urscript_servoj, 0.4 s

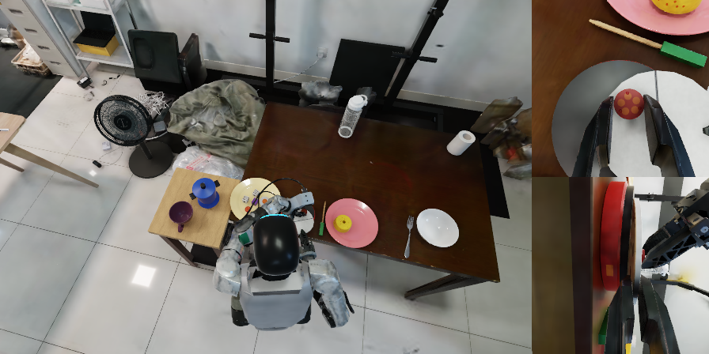R joints 20 -18 26 -5 -78 18 -28, 216 -137 36, 99 7 -10, 10 1 100, 5. L joints -77 -2 -57 53 -24 26 -41, 301 -151 54, 4 -71 -70, -100 -7 2, 26. Camera -149 32 1163, 49 -3 -87, -6 -100 0
servoj([0.3408, -0.3154, 0.4532, -0.0909, -1.3593, 0.3191, -0.4968]) # right
rq_move(240) # right
servoj([-1.3432, -0.0270, -0.9906, 0.9291, -0.4200, 0.4505, -0.7157]) # left
rq_move(172) # left

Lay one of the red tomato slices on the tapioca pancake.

rq_move(255) # right
servoj([-1.3371, -0.0479, -0.9974, 0.9891, -0.4070, 0.4170, -0.7138]) # left
rq_move(123) # left
